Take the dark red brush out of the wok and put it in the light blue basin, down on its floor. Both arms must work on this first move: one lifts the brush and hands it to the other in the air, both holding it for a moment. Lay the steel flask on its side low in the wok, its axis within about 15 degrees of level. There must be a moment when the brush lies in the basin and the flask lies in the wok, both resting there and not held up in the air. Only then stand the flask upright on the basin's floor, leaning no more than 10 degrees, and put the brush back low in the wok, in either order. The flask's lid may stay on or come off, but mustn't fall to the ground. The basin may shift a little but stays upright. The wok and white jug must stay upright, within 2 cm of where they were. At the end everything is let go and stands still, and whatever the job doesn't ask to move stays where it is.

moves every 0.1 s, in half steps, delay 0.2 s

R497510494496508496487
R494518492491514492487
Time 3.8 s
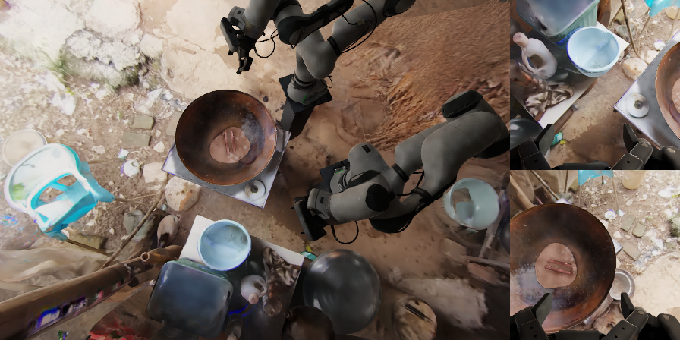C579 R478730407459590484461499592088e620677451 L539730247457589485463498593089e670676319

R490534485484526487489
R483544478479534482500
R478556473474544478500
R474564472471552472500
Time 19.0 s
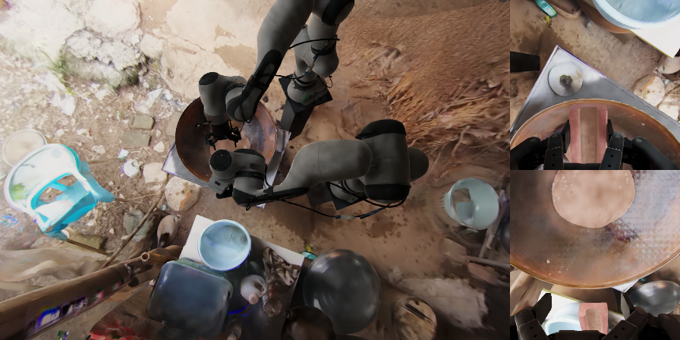C579 R467764336506591460599500516089e554650418 L476769284501600500403501475047e586655283

R526446685516494501500 L485502329496476499490
R528448684517494503500 L485502326496476499490
R528450681517494503500 L485504326494476497490
R528452681517494503500 L484502328494476497490
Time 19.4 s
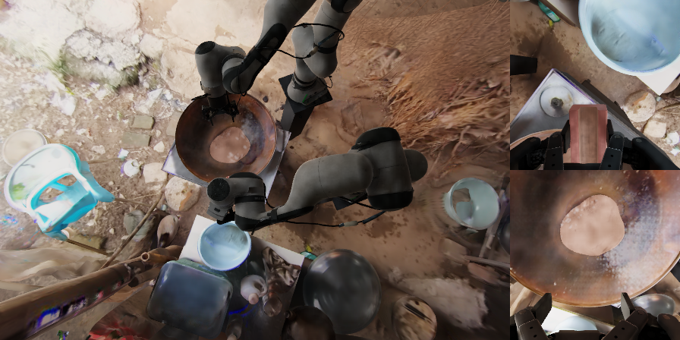C579 R466755363505594467598501518089e565649428 L475768258501600499408501462047e584657277

R525454681517494503500 L482502329494476497490
R523454679517494503500 L479502329494476497490
R522454678517494503500 L481504345496478496490
R519454675518494501500 L481504362496480496490
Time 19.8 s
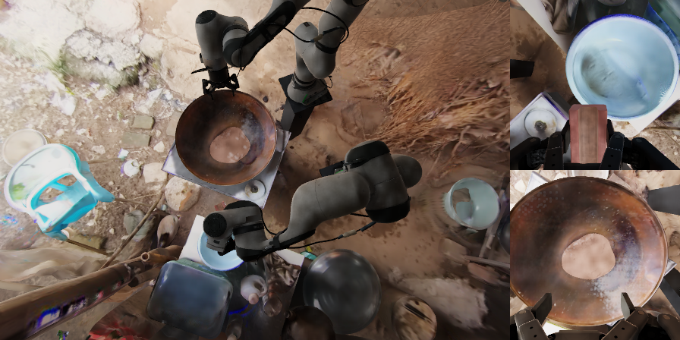C579 R466748390504597475598501520089e576650434 L474768232501600498414500450047e581661269

R518454674518494501500 L482506393497484497490
R513452672518494501500 L483506414496488499490
R511450672518494501500 L487504448496492499490
R508448672518494501500 L491502472494496497490
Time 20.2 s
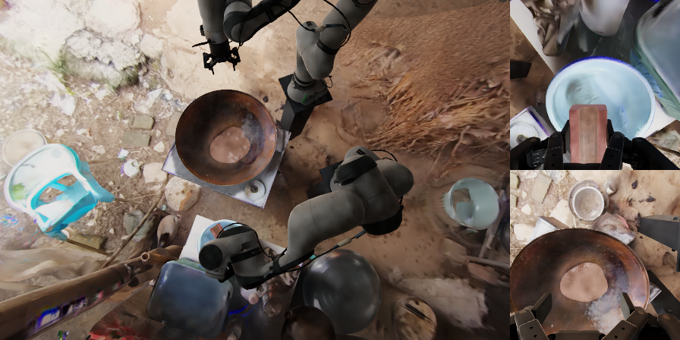C579 R467742413502599483598502522089e583652436 L472768217502600498418500443047e577664264

R508448672518494501500 L496502487
R508448670518494498500 L497500494
R506454654516494498500
R505458639516494498500
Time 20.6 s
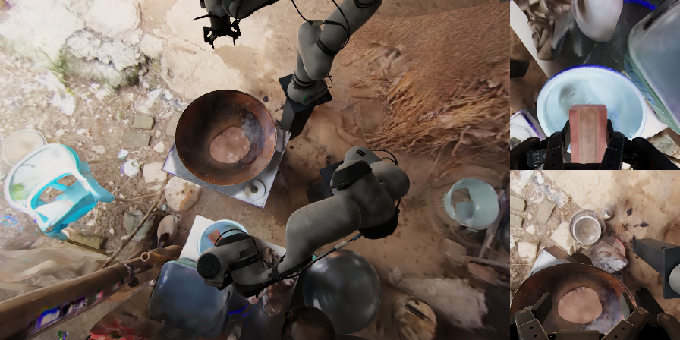C579 R467735440499600492597502523089e587653436 L471768214502600498419500442047e576666261

R501466610514494497500
R501474588513496496500
R499486555508496494500
R500494531506496494500
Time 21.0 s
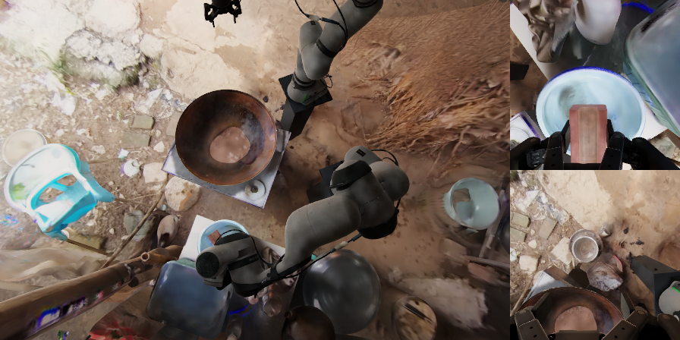C579 R468729458497600498597503525089e587653436 L471768213503600496419500442047e575667262

R502500516504496493500
R502500510504498493500
R503500508503498494500
R503498508503498494500
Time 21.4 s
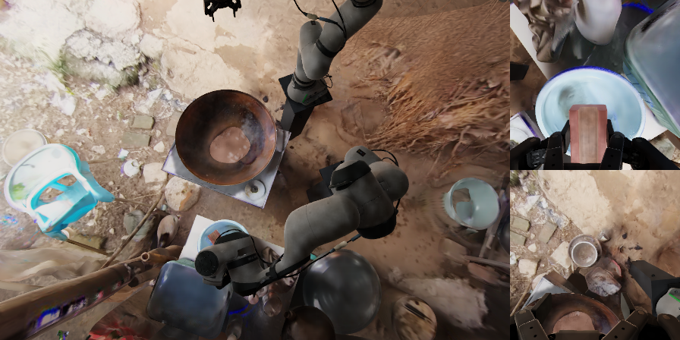C579 R467728461498600499597502525089e586653436 L471768213503600496419500441047e575667262

R502498507
R500500503
hold
hold
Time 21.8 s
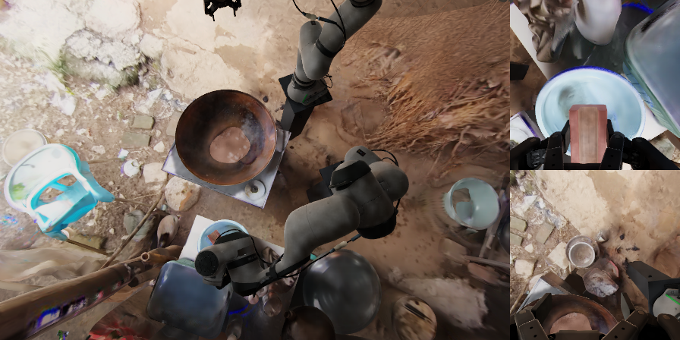C579 R468728462500600500597500526089e585652436 L471768213503600496419500441047e575667262

hold
hold
hold
L503516500503500500490
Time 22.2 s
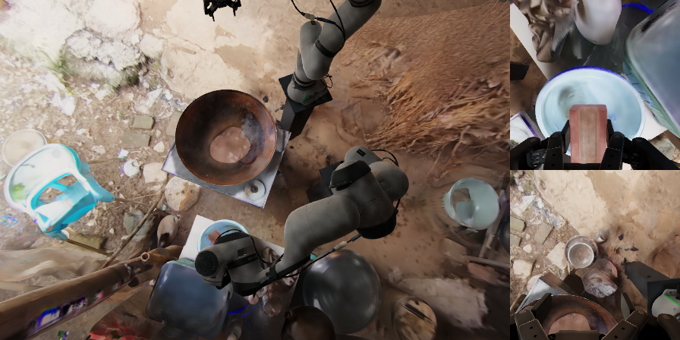C579 R468729462500600500597499526089e584652436 L471769214503600496419500441047e575667261

L506532500
L508554500506502503490
L510572498506502506490
L511592497506502508490
L510606498506504508490
L507622498506504508490
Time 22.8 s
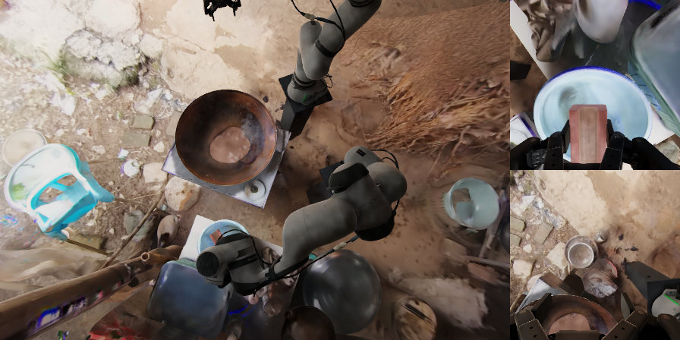C579 R468729462500600500597499526089e584652436 L473779214504600498419502441047e573669259

L506632497504504507490
L501634496503504508490
L500632494500504508490
L498616493497506506490
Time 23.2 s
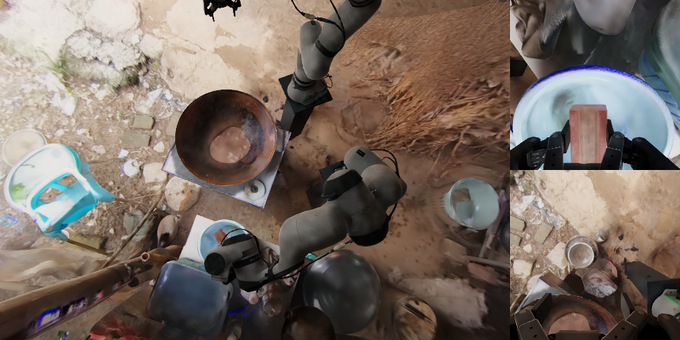C579 R468728462500600500596500526089e584652436 L474797214503600502420503440047e570675255

L497604494496506504490
L494584494496506504490
L493570493496504504490
L493552490494504506490
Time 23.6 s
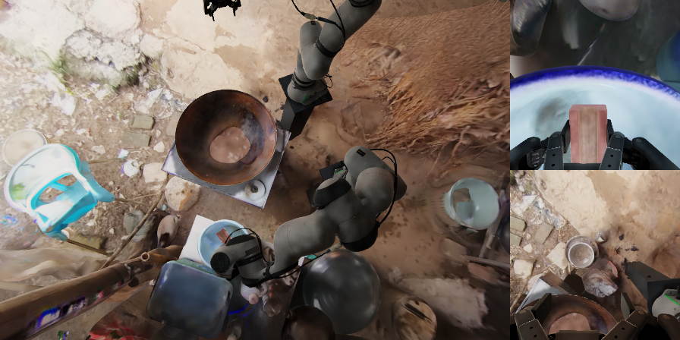C579 R468728462500600500596500526089e585652436 L474813215502600503419504441047e566681251

L493538487494504506490
L493522487494504506490
L493512487494502503490
L493506487494502503490
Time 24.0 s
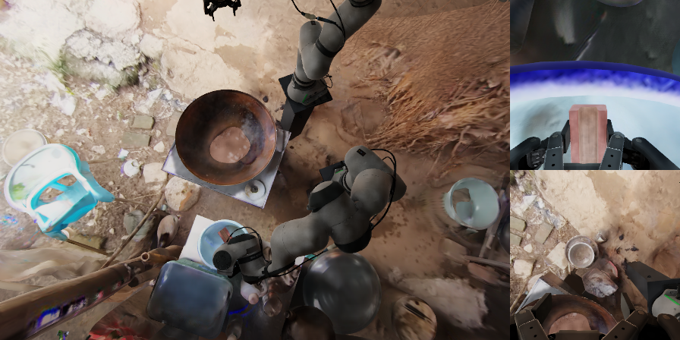C579 R468728462500600500596500526089e585652436 L474819215502600503419503441047e564684250

L493504487494504503490
L494504489494502503490
L496504490494502503490
L496504490496502504490
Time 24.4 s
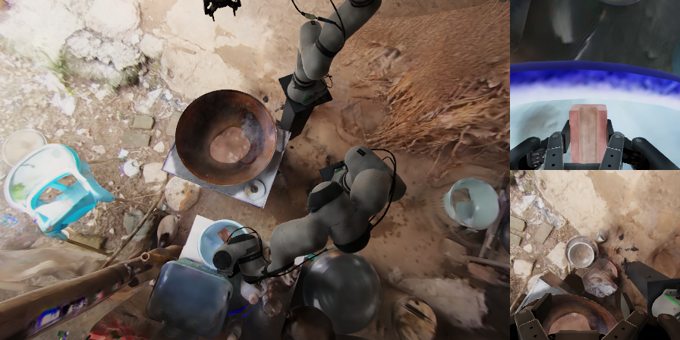C579 R468728462500600500596500526089e585652436 L474819215502600502419503441047e563684250

L497502494
hold
hold
L503500503
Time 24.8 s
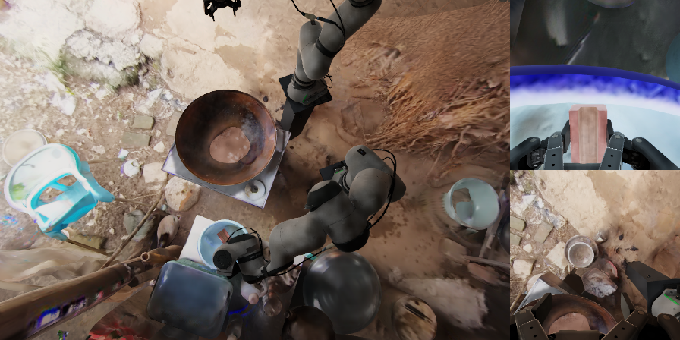C579 R468728462500600500596500526089e585652436 L473819213500600500419500442047e563684251

L504500504
L504500504
L504498504
L503498503
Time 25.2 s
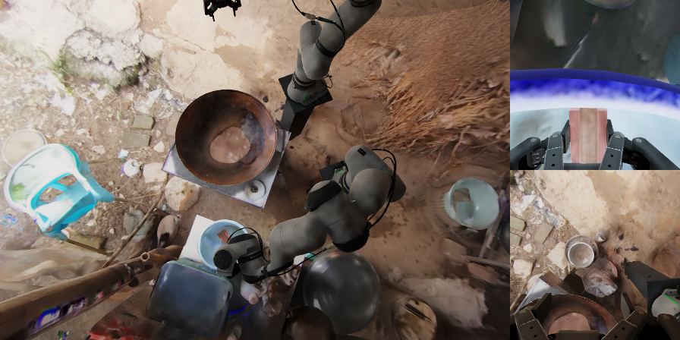C579 R468728462500600500596500526089e585652436 L473819213500600500418500442047e563684251

L503496503
L503496503
L503496503
L503496503
L503496503
L503496503
L501496501
hold
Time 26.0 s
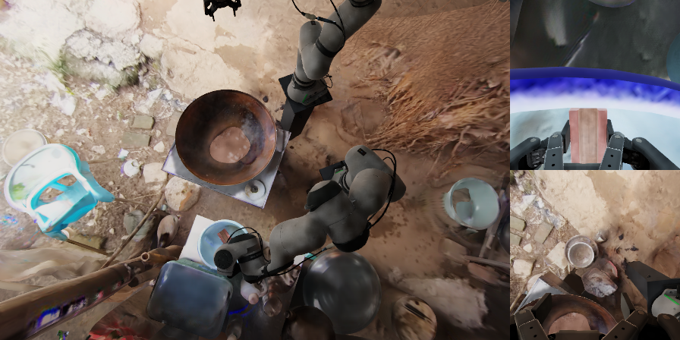C579 R468728462500600500596500526089e585652436 L473820214500600501419500442047e563684251

hold
hold
hold
hold
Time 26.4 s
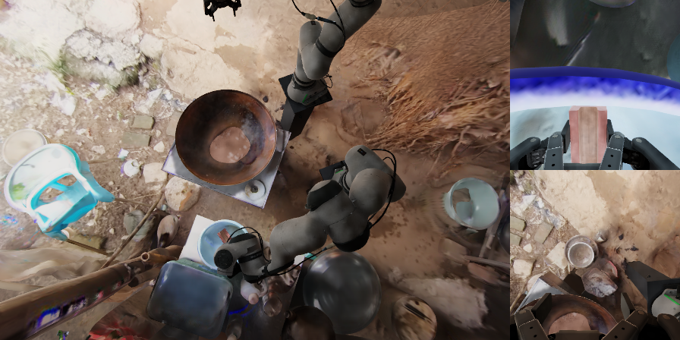C579 R468728462500600500596500526089e585652436 L473819214500600501419500442047e563684251

hold
L500502500500500500520
L500502500500500500520
L500502500500500500520
L500502500500500500513
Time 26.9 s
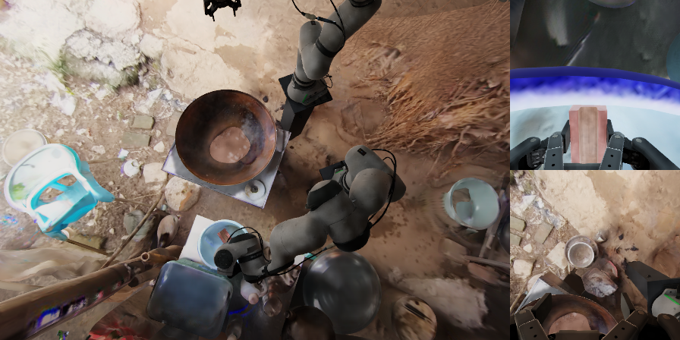C579 R468728462500600500597500526089e585652436 L474819214500600501419500442054e563684251

L501482501
L501460501
L503420500
L506386503
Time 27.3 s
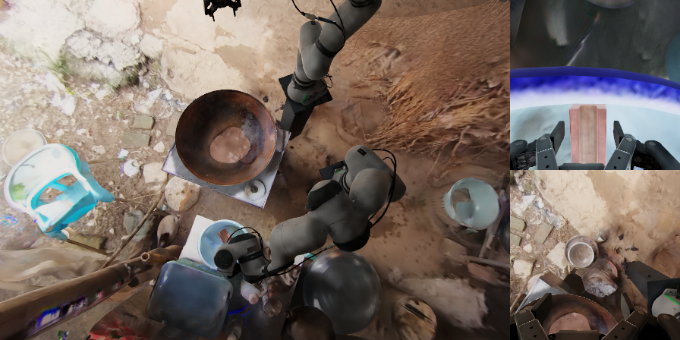C579 R468728462500600500597500526089e585652436 L473818213499600500419499442067e564682252

L511350506
L514326508503500494500
L519316510
L523312505503498497500
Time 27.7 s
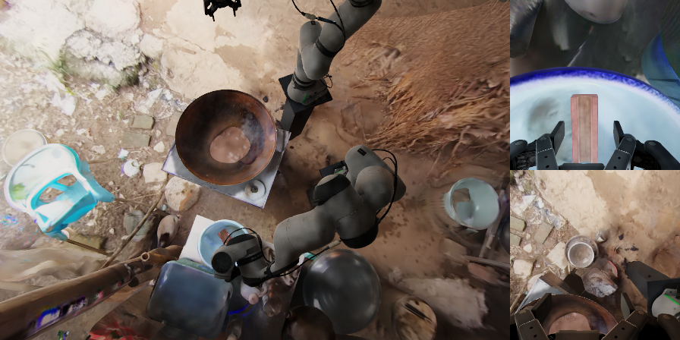C579 R468728462500600500597500526089e585652436 L472796212498600500419498442067e570673257

L548328488506488506500
L572344472507478515500
L612390448512464525500
L648428435515454531500
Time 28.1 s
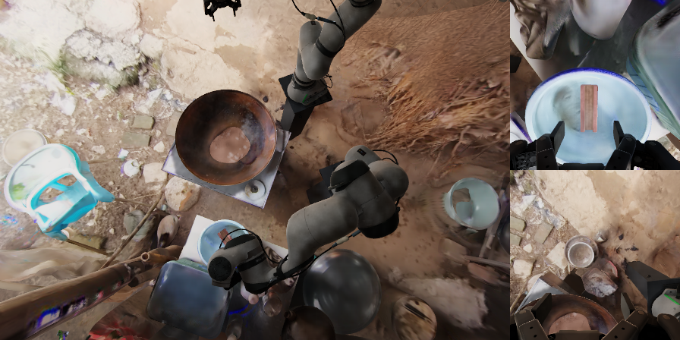C579 R468728462500600500597500526089e585652436 L474771211493600501422495438067e579664263

L665464426517448537500
L669484422517444539500
L666496422522444541500
L657498422522446541500
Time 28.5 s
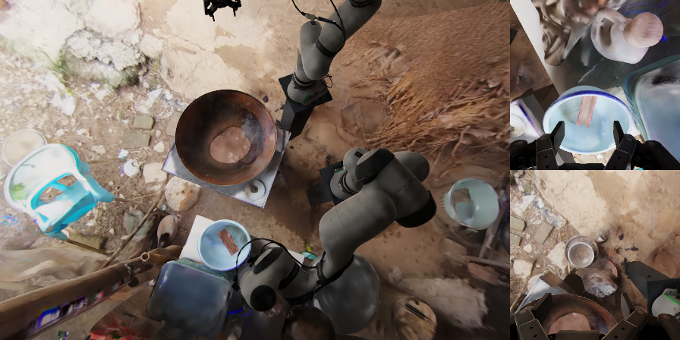C579 R468728462500600500597500526089e585652436 L495761198474596507442490419067e594655269

L646504413523448539500
L636508404523450539500
L617524391522454538500
L602536381520458537500
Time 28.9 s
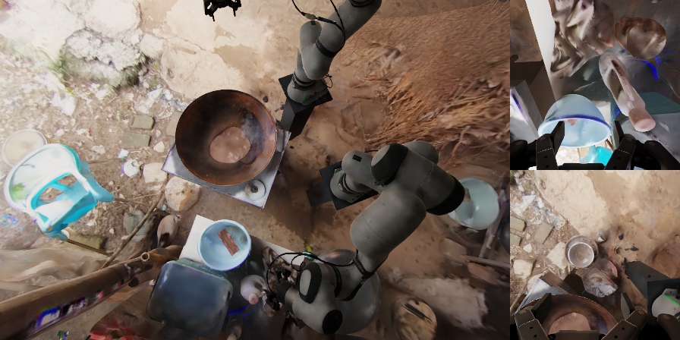C579 R468728462500600500596500526089e585652436 L520762184451587507471492405067e604652272

L573558373520466534500
L549576366517472531500
L507592384514482525500
L472602403512490520500
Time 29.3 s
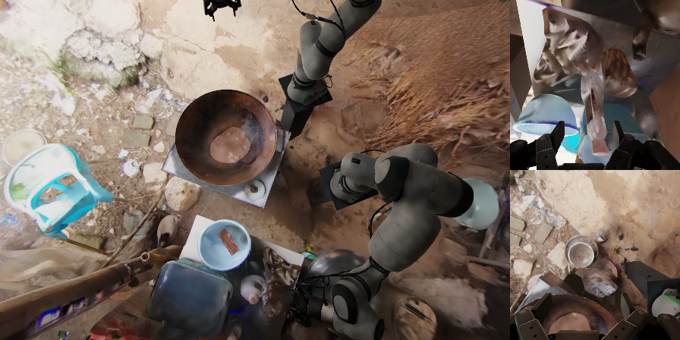C579 R468728462500600500597500526089e585652436 L538767167436576500496496400067e606655265

L448590436507498513500
L440572458504502510500
L449542472503504506500
L460520478
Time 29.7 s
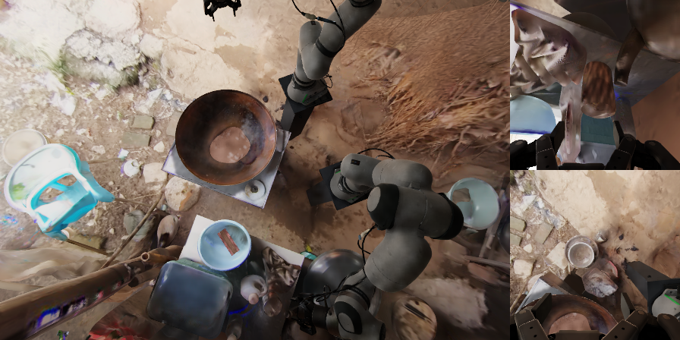C579 R468728462500600500596500526089e585652436 L538781157430572499502500400067e603660252

L469506481
L473502485
L474504486
L474506489
